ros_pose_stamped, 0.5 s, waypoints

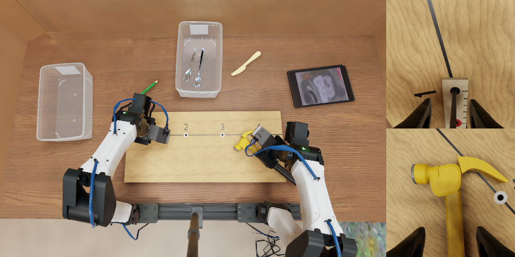R 234 -235 87, 18 30 -94, 74 -67 -7, 49. L 305 196 56, 4 1 -100, -97 25 -4, 35. Camera 145 0 919, 20 2 -98, 0 -100 -2
right_pose: {position: {x: 0.2337, y: -0.2347, z: 0.0868}, orientation: {x: -0.901, y: -0.396, z: -0.144, w: 0.102}}
right_gripper: {position: 0.0487}
left_pose: {position: {x: 0.3051, y: 0.1962, z: 0.0558}, orientation: {x: -0.611, y: 0.791, z: -0.009, w: 0.019}}
left_gripper: {position: 0.0351}

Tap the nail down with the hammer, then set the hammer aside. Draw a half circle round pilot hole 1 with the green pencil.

right_pose: {position: {x: 0.2339, y: -0.2354, z: 0.0874}, orientation: {x: -0.901, y: -0.395, z: -0.146, w: 0.102}}
right_gripper: {position: 0.0498}
left_pose: {position: {x: 0.4152, y: 0.2059, z: 0.1058}, orientation: {x: -0.770, y: 0.597, z: -0.225, w: -0.007}}
left_gripper: {position: 0.0340}
